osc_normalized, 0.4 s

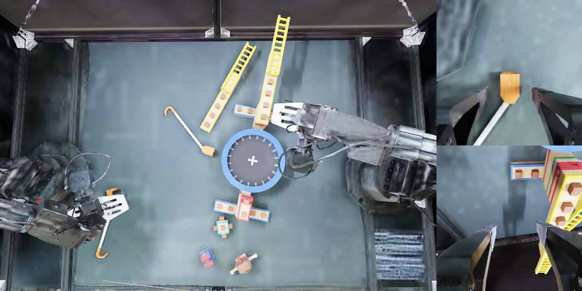R 151 -196 171, 27 -7 -96, 21 98 -1, 44. L -54 303 31, 30 8 -95, 31 -95 1, 51. Camera 0 -7 853, 11 1 -99, 0 -100 -1

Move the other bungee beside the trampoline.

[0.000, 0.000, 0.000, 0.000, 0.000, 0.000, -0.46, 0.022, 0.005, -0.068, 0.000, 0.000, 0.000, -0.67]
